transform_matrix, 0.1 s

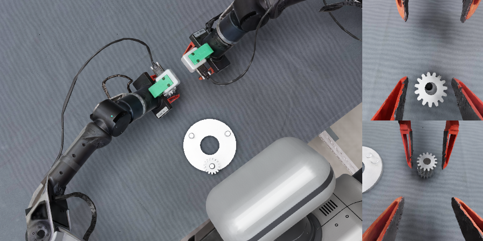R 410 -96 91, 2 65 -76, 100 -1 1, 58. L 414 -13 55, -1 -66 -75, -100 2 0, 58. Camera 265 63 1344, 5 -4 -100, -62 -79 0
right matrix: 0.003 1.000 0.018 0.410 0.761 -0.014 0.648 -0.096 0.648 0.011 -0.761 0.091; gripper: 0.058
left matrix: -0.018 -1.000 -0.010 0.414 -0.753 0.020 -0.657 -0.013 0.657 -0.005 -0.754 0.055; gripper: 0.058

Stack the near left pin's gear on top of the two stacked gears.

right matrix: 0.004 1.000 0.018 0.410 0.761 -0.014 0.648 -0.096 0.648 0.011 -0.761 0.091
left matrix: -0.021 -1.000 -0.010 0.414 -0.764 0.023 -0.645 -0.008 0.645 -0.005 -0.764 0.066
